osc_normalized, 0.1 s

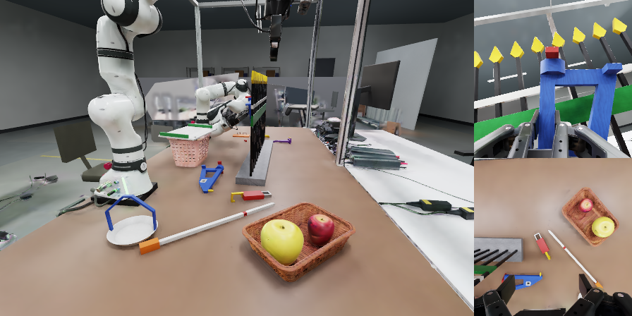R 560 -540 526, -3 0 -100, -1 -100 0, 88. L 434 175 291, 86 -11 49, -1 -98 -22, 23. Camera 556 -1301 454, -14 94 -32, 99 14 0

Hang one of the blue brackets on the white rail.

[0.000, 0.000, 0.000, 0.000, 0.000, 0.000, -1.00, 0.004, -0.004, 0.001, -0.005, 0.000, -0.002, 1.00]
